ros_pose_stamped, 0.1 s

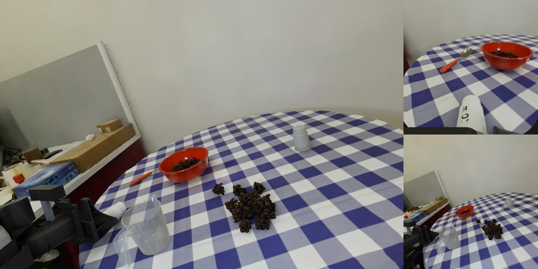R 390 166 21, 98 8 -20, 9 -100 0, 64. Camera 140 -404 339, 76 57 -31, 49 -82 -30
pose: {position: {x: 0.3902, y: 0.1659, z: 0.0211}, orientation: {x: -0.775, y: -0.035, z: -0.630, w: 0.026}}
gripper: {position: 0.0639}

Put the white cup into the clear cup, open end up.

gripper: {position: 0.0585}
